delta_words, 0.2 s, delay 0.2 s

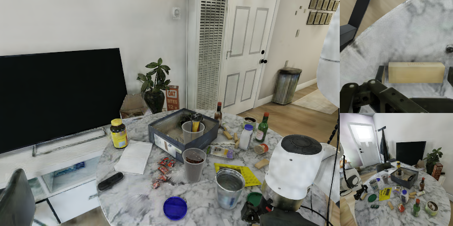R 281 570 293, 0 100 1, -96 0 29, 89. Camera 579, -1 44 90, 100 3 0

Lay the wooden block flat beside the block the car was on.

R right 2 up 1 ccw 1
